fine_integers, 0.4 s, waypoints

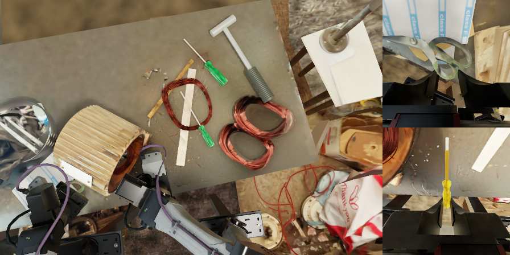R 150 -25 50, 25 4 -97, 10 -99 -1, 18. L 148 258 35, 30 22 -93, 64 -77 2, 58. Camera 219 -134 923, 14 -1 -99, -14 -99 0
15034,-2528,4988,-30886,-1549,-3924,1845,14801,25843,3486,-28003,-10177,-5589,5802

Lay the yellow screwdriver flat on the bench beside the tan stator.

14677,-1709,3234,-31168,-707,-3968,0,13872,25909,2485,-27821,-10310,-5207,1796
